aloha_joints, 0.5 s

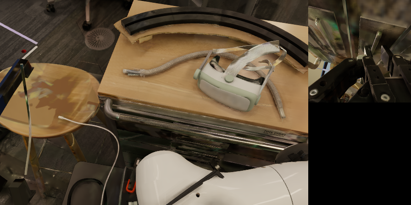R joints -65 89 -2 -96 68 80 72, 324 -118 -271, 68 70 20, 28 1 -96, 21. Camera -102 14 794, 51 11 -85, 21 -98 0
[-1.132, 1.558, -0.026, -1.679, 1.183, 1.392, 1.250, 0.24]

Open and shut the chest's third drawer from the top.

[-1.120, 1.541, -0.012, -1.690, 1.201, 1.415, 1.271, 0.24]
